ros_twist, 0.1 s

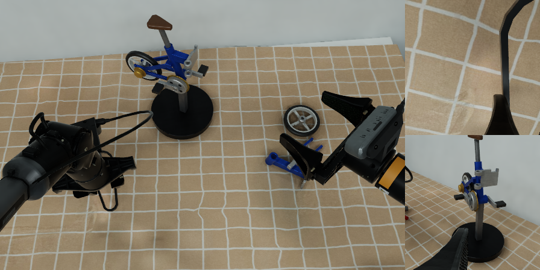R 307 -177 249, 78 61 -15, 62 -78 3, 99. L 319 175 64, 12 -4 -99, 17 -98 7, 39. Camera 12 26 776, 48 -6 -88, -13 -99 0

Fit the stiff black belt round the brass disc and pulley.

right_twist: {linear: {x: 0.000, y: 0.000, z: 0.000}, angular: {x: 0.00, y: 0.00, z: 0.00}}
right_gripper: {position: 0.100}
left_twist: {linear: {x: 0.073, y: -0.044, z: 0.039}, angular: {x: 0.12, y: -0.95, z: -1.15}}
left_gripper: {position: 0.000}
